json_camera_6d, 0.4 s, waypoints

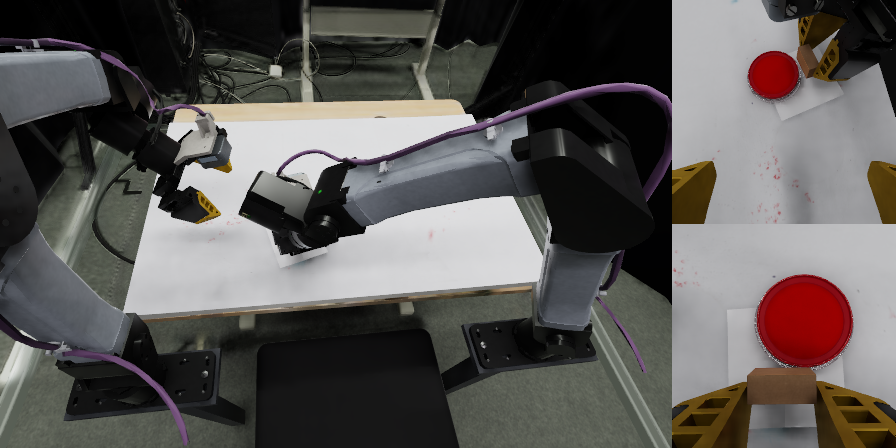R -72 16 626, -25 6 97, 93 -25 25, 34. L -199 -60 574, 63 44 64, -1 83 -56, 92. Camera 583, 5 -56 -83
{"right": {"position": [-0.072, 0.016, 0.626], "rotation": [-0.257, -0.966, -0.003, 0.934, -0.249, 0.254], "gripper": 0.034}, "left": {"position": [-0.199, -0.060, 0.574], "rotation": [0.778, -0.345, -0.525, -0.010, 0.828, -0.560], "gripper": 0.092}}

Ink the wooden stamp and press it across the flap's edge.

{"right": {"position": [-0.080, -0.020, 0.638], "rotation": [-0.293, -0.956, 0.017, 0.925, -0.279, 0.257], "gripper": 0.023}, "left": {"position": [-0.199, -0.061, 0.573], "rotation": [0.778, -0.345, -0.525, -0.010, 0.828, -0.560], "gripper": 0.093}}
